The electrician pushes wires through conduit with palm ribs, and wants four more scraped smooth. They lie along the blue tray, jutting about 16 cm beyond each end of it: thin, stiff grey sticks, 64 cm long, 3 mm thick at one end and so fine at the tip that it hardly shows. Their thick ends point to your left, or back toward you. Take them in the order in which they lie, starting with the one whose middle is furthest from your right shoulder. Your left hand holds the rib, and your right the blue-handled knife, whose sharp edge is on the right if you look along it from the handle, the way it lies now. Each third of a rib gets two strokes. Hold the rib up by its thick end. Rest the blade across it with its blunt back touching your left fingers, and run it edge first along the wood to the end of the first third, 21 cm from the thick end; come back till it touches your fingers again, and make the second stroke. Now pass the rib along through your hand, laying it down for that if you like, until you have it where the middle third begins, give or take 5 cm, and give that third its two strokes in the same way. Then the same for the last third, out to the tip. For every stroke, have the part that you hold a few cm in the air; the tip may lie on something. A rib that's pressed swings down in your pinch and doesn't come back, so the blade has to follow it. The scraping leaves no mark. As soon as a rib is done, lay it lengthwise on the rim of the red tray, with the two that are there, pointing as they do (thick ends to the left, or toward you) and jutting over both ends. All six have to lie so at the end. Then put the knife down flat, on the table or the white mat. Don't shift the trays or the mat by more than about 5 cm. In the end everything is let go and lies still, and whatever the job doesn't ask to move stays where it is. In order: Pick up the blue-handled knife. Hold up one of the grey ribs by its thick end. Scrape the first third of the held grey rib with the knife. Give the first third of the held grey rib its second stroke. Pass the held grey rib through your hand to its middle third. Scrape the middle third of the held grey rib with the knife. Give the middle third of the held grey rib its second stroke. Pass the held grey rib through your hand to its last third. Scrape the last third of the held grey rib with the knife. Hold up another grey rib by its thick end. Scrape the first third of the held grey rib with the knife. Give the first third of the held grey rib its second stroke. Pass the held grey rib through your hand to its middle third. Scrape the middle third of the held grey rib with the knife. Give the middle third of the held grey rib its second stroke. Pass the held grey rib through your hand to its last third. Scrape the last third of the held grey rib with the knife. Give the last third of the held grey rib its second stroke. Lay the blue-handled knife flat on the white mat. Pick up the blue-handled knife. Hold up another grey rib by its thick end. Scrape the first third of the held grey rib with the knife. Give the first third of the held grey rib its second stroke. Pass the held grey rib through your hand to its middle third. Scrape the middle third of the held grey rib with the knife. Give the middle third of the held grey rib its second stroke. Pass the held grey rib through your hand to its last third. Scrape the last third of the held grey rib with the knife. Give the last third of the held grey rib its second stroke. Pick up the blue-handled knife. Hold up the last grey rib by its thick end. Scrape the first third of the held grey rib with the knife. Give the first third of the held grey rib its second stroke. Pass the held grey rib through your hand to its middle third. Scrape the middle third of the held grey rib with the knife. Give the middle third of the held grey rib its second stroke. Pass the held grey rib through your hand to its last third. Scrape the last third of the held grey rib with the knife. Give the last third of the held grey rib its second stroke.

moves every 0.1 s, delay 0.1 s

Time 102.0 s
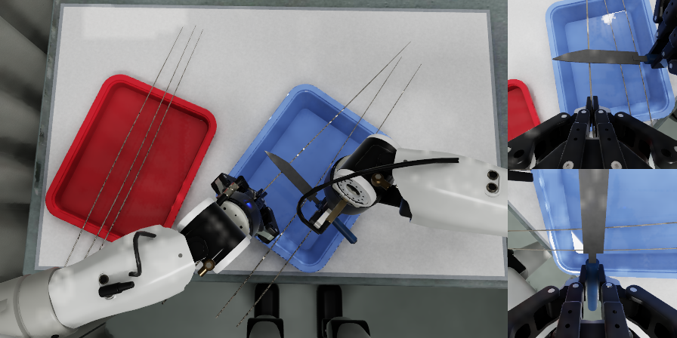C581 R528678257488597477567525570015e596607243 L504680262524590535431491571005e430624217

R522507520497501502490
R524509523497501503490
R524508522498502501490
R522509521498501501490
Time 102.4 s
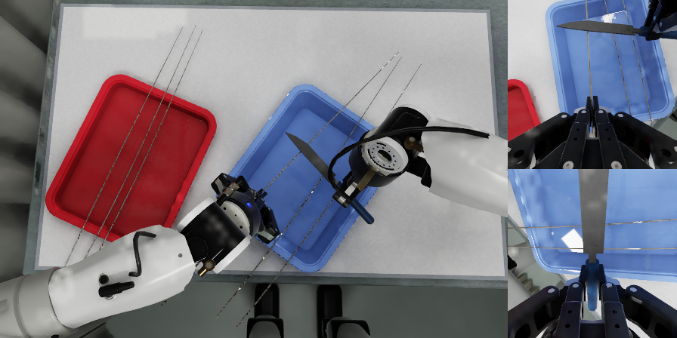C581 R535681264485595474566529569015e599608242 L504680262524590535431491571005e430624217

R524510523497500502490
R521509520
R520510520498501502490
R522511522498500502490
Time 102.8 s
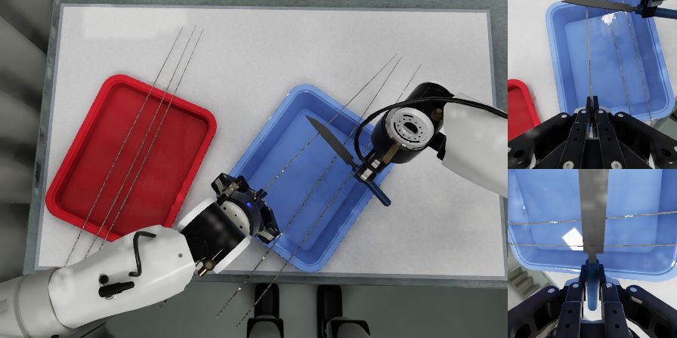C581 R544685272483594471565533569015e598609242 L504680262524590535431491571005e430624217

R515508514
R508505510
R510505511499500501490
R508490507
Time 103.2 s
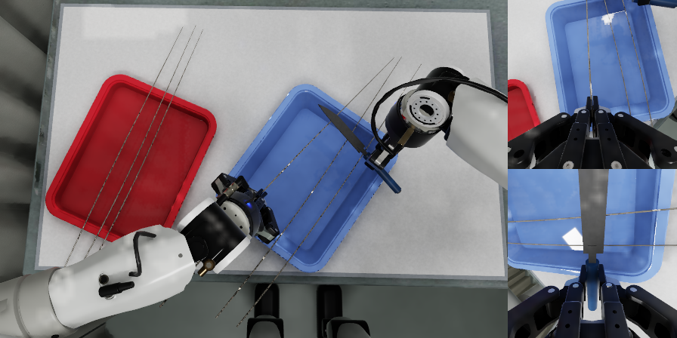C581 R551688279481593469564535568015e595610242 L504680262524590535431491571005e430624217

R501475501500502500490
R500465499502503499490 L498504500502499498500
R501463496503505497490 L497508499503498496500
R501462494503505497490 L493511497503497496500
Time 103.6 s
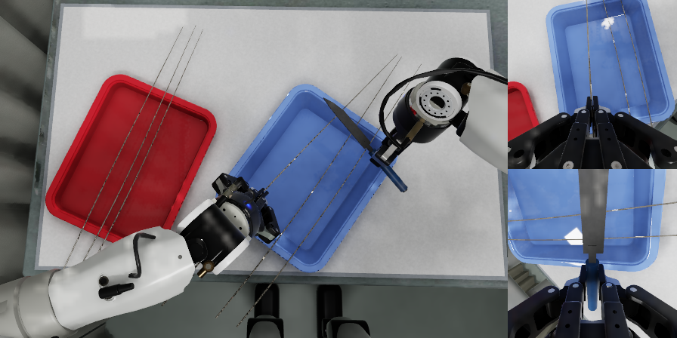C581 R550679278482594470567534566015e599606243 L504680263527589537430491571005e429625215

R499464491504506496490 L492516496504495495500
R498466487505508495490 L490521495505494494500
R497469487505508495490 L490523494505494494500
R496471485505509493490 L489528495505494495500
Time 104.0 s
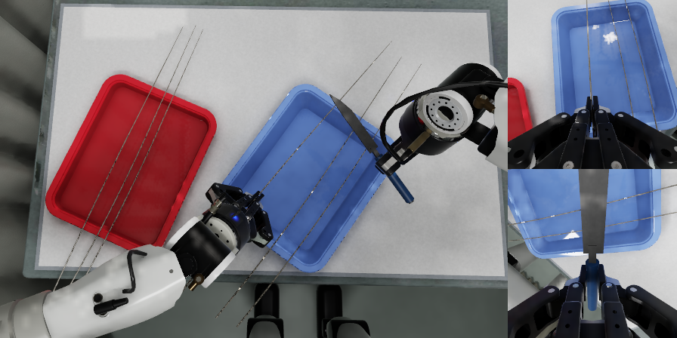C581 R548666273485596476575526561015e608598242 L503686263532583546425492566005e426627208

R494471481505511492490 L489533495505494495500
R496479486504507494490 L491527494502496497500
R498485489503506495490 L493526494500497498500
R498487487503508494490 L495527497502497498500
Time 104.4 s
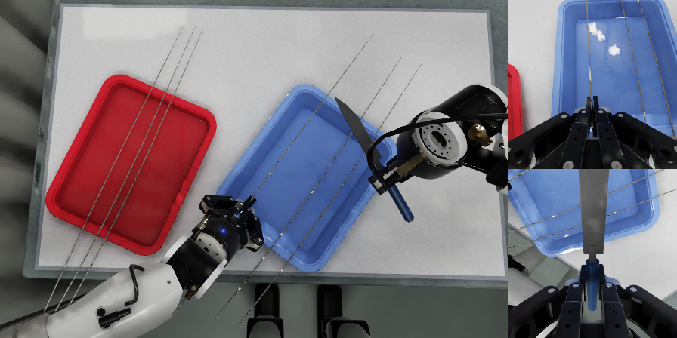C581 R545657267492598483584516552015e611592243 L500696262534577553420494560005e425631201

R498491492502504496490e497484503 L496527496
R499496498e498486503 L499524496
R501498502 L500516498
R501499501 L500511498
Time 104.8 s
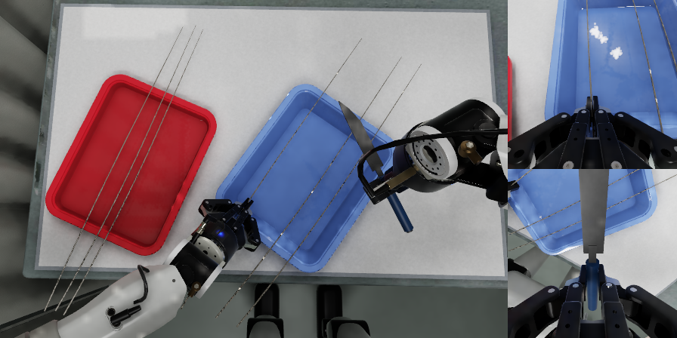C581 R545655264496599485587511547015e610588244 L499706262534576555419494558005e428634199

L500506499499500500514
L499503499499500500511
L499501499499500500506
hold
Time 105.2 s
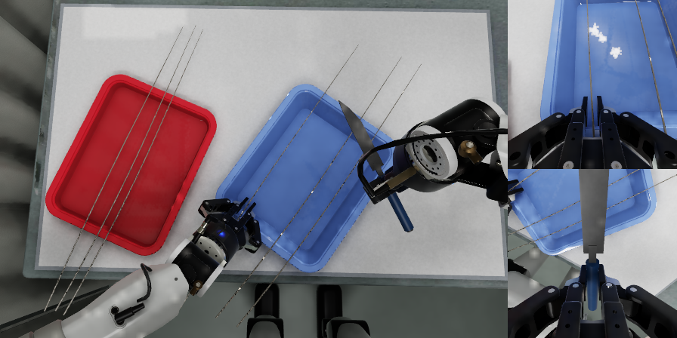C581 R545655264496599486587511548015e610588244 L499707261534576555419495558015e428635199

hold
hold
L502489504498500502500
L506477509497500503500
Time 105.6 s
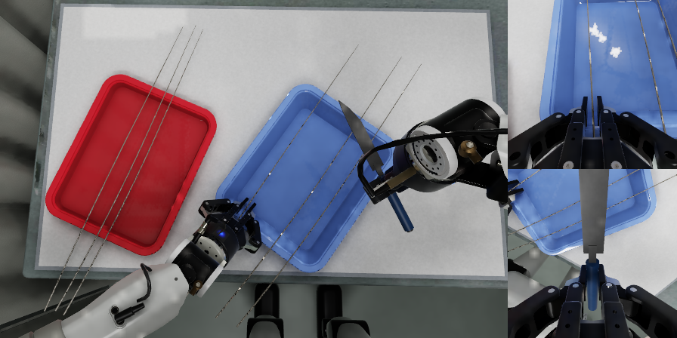C581 R545655264496599486587511548015e610588244 L499707261533578553419495558015e429635201

L514475522496500504508
L519482528493500506508
Re499493501 L523484531493500506506e529503534
Re499492501 L524488532493500506500e533502535
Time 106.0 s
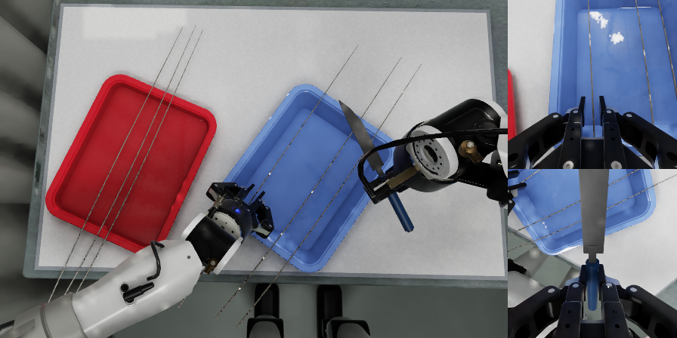C581 R545655264495599485587511547015e610587244 L504700269525586544419493559022e436634211

L524493532493500507500
L524494531493501507500
L524497529492501506500
L521498527493500506500
